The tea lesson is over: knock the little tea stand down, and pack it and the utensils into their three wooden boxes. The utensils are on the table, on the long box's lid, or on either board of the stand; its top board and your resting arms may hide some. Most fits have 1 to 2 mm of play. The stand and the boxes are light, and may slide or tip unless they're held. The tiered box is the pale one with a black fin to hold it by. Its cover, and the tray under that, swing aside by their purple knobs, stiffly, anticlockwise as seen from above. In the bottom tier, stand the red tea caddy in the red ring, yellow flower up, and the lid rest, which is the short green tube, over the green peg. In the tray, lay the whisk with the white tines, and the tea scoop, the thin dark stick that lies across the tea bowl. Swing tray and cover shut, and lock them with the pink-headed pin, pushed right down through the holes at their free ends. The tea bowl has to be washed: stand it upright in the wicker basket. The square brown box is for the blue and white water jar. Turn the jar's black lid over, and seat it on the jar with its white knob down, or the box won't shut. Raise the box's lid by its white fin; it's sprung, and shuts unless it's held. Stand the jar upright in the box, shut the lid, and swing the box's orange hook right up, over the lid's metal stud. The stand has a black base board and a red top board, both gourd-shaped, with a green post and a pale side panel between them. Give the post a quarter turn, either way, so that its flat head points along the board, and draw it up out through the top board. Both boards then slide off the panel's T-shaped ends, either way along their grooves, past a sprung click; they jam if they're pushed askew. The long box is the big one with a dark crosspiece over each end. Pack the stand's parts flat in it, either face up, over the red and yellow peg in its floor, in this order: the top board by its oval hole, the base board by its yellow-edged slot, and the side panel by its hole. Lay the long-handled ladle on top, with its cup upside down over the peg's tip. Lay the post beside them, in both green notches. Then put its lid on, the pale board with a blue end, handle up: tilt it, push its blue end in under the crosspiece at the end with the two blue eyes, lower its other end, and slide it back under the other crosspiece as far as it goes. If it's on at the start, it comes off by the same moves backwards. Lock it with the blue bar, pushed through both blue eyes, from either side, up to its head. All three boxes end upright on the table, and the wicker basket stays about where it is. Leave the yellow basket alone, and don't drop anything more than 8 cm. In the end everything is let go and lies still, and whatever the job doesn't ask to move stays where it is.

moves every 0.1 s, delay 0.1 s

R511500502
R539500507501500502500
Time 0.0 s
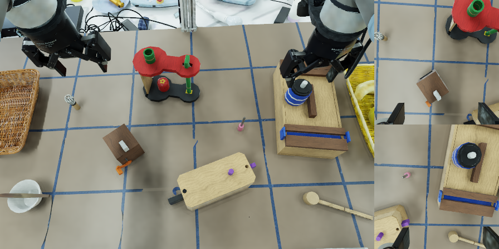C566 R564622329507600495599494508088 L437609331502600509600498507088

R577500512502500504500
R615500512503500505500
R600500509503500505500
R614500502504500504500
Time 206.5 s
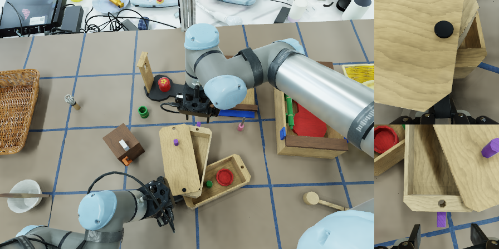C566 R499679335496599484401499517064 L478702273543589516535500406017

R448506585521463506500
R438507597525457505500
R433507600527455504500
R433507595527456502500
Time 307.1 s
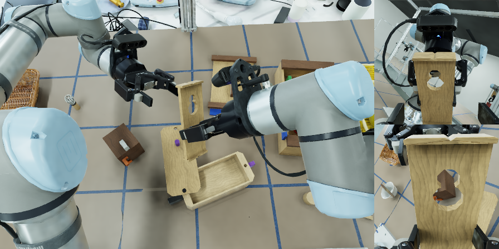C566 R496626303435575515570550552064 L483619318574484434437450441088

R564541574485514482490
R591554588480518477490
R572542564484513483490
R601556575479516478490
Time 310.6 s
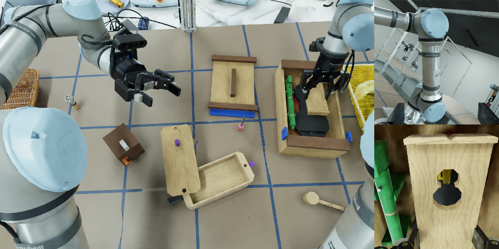C566 R600685354497592460600501493064 L483619318574484434437450441088

R500523500
R500519500
R500520500
R500521500
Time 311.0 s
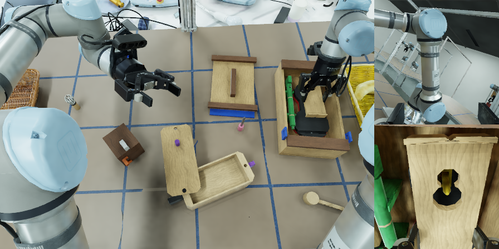C566 R600689354497592460600501493064 L483619318574484434437450441088

R500522500
R500519499
R500514499
R500509499
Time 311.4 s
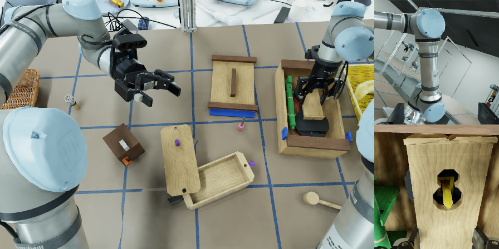C566 R600694354497592460600501493064 L483619318574484434437450441088

R500505499
R499503500
R499501500500500501514
R499500500500500501510
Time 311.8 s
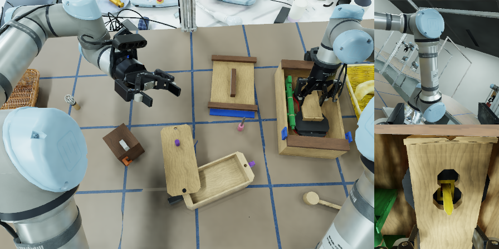C566 R600696354497592460600501493064 L483619318574484434437450441088

R499500500500500501510
R499500500500500500510
R500490504500500500507
R500481508
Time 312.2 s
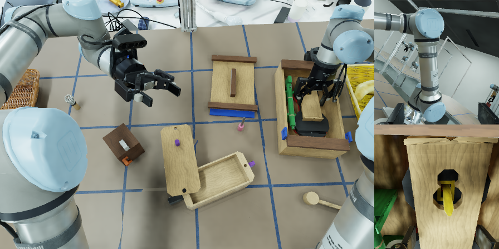C566 R600696354496592460600501493074 L483619318574484434437450441088

R501472512
R501465515
R501451500500500500460
R501438485500500500460
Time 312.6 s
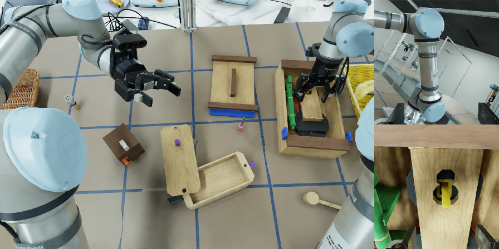C566 R601691356496591459600501493074 L483619318574484434437450441088

R501427470501500500460
R501421460
R501438466500500500472
R501437463500500500488
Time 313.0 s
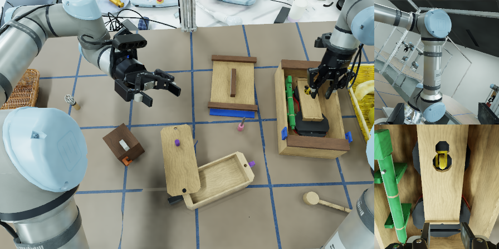C566 R601675351496591460600501493038 L483619318574484434437450441088

R501435461
R501428456
R501422453
R501438463
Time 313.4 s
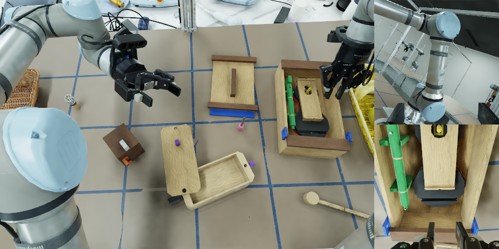C566 R601660342496591460600502493030 L483619318574484434437450441088

R500457474
R500475484
R500486492
R500493496
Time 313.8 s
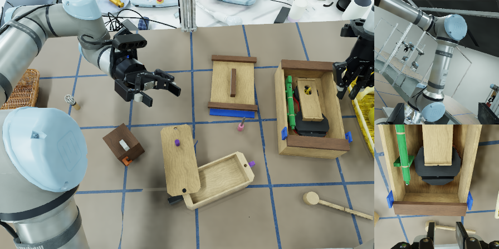C566 R601648335496591460600502493030 L483619318574484434437450441088

R500495498
R500497499
R500497499
R500497499
R500497499
R500497499
R500498499
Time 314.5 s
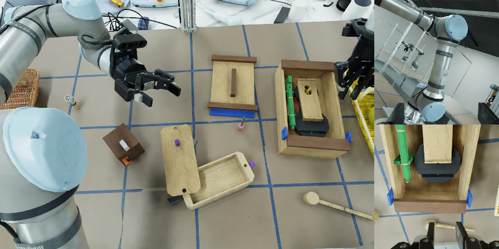C566 R601647334496591460600502493030 L483619318574484434437450441088

hold
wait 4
R500502499501499500500
R500506495501495500500
R500512489503490500500
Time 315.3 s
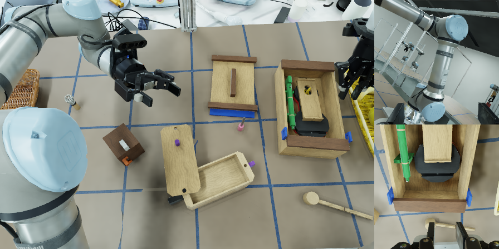C566 R602647333496591460600501493030 L483619318574484434437450441088

R500520481504483501500
R500529472505476501500
R500537462506469502500
R500544452506463501500
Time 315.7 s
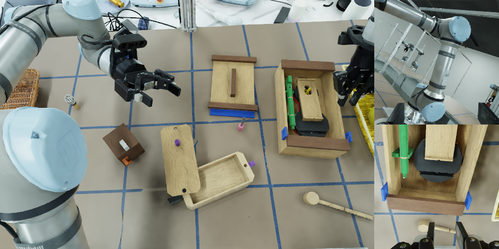C566 R602651329500593462600502506030 L483619318574484434437450441088

R499549443506459501500
R498553435505455500500
R498556428504453499500
R497557422503452498500
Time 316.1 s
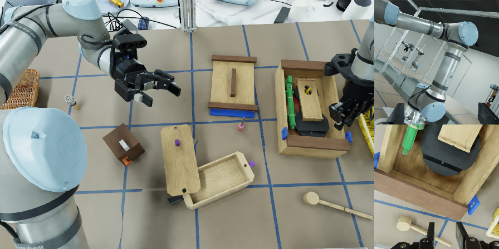C566 R602663316511594469593502538030 L483619318574484434437450441088

R497557418501452497500
R496556415500453497500
R496553415499455496500
R496548418498458495500
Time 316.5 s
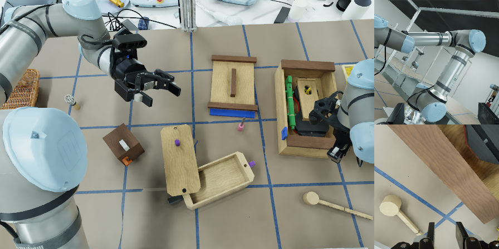C566 R601676297523595478570500571030 L483619318574484434437450441088

R496543424497462495500
R497536433497467495500
R497529444497474496500
R498521459498481497500
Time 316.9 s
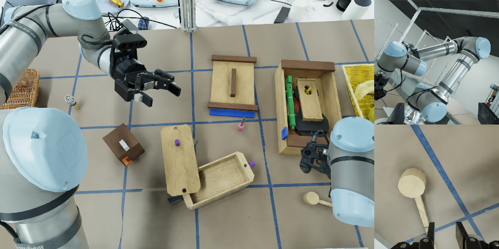C566 R601687279533593485544499590030 L483619318574484434437450441088

R498514474499488498500
R499508485499493499500
R499504493500496499500
R500502497
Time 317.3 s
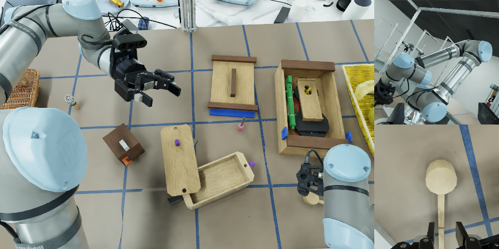C566 R600691271537592488532499595030 L483619318574484434437450441088

hold
hold
hold
hold
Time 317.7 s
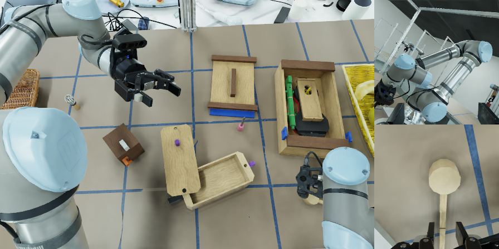C566 R600691270537592489531499595030 L483619318574484434437450441088

hold
R501504499
R503509499
R505514498
R507517497
R508519497
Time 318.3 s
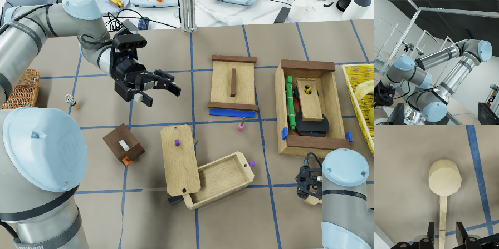C566 R601693270537592489531499595030 L483619318574484434437450441088

R509521497
R508519497
R508520497
R508520497
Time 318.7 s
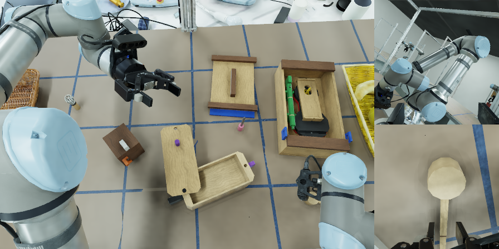C566 R603698269537592489531499595030 L483619318574484434437450441088

R507519497
R506514498
R504509498
R502504499500501500470
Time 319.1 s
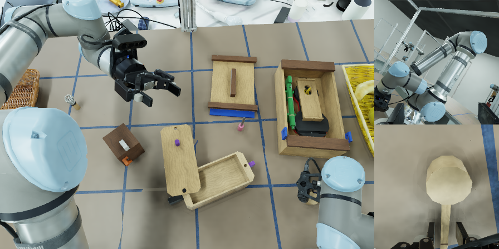C566 R604702269537592489531499595030 L483619318574484434437450441088

R500501500500501500470
R500500500500501500470
hold
R500500500500500500486
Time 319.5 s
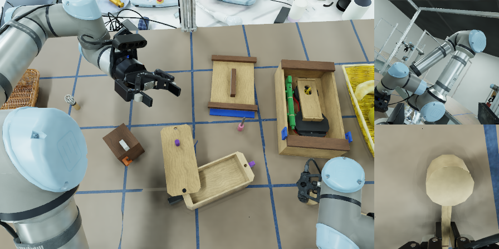C566 R605703269537592489531499595012 L483619318574484434437450441088

R500499501500500500491
R500489501500500500491
R500479500500500500491
R500462516499508500491
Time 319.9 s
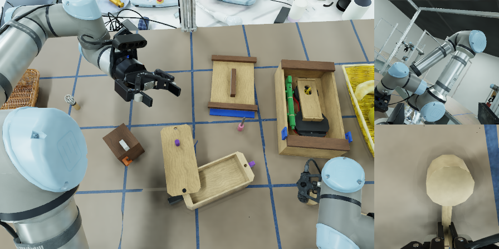C566 R605702269537592489531499595009 L483619318574484434437450441088

R499449531499517500491
R498438545499525500491
R498431554499530500491
R497445544499524500491
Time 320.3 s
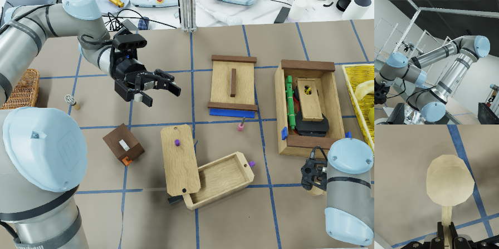C566 R605692275536592484542500591009 L483619318574484434437450441088

R497443546499525500491
R497442548499526499491
R497436554499529499491
R497431558499532499491
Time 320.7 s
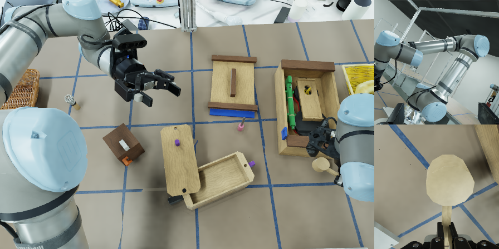C566 R604678286532592476560500580009 L483619318574484434437450441088

R497446545499525500491
R498462531499518500491
R498478518499510500491
R499489509500505500491
